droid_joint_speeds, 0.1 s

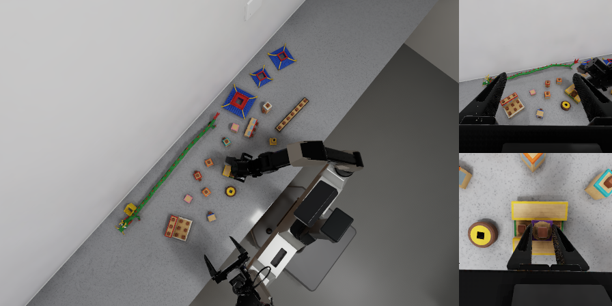R joints 47 132 -97 21 -19 19, 376 17 63, 46 20 -86, 39 -92 -1, 30. L joints -11 40 -43 4 -4 0, 215 286 379, 97 -22 -11, -22 -97 -5, 99. Camera 294 142 1303, 11 -12 -99, -75 -67 0

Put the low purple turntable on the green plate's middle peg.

[0.00, -0.01, 0.01, 0.00, 0.00, 0.00, 1.00, 0.00, 0.00, 0.00, 0.00, 0.00, 0.00, 0.00]
